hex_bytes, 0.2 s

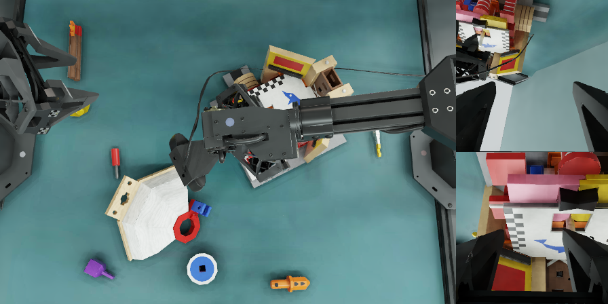R 92 666 174, 43 88 19, -44 1 90, 48. L -191 504 206, 58 78 23, -54 15 83, 62. Camera 784, 3 98 21, 100 -3 0

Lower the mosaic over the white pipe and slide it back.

8498A57AE7FAA157F77A980080080080080080026A
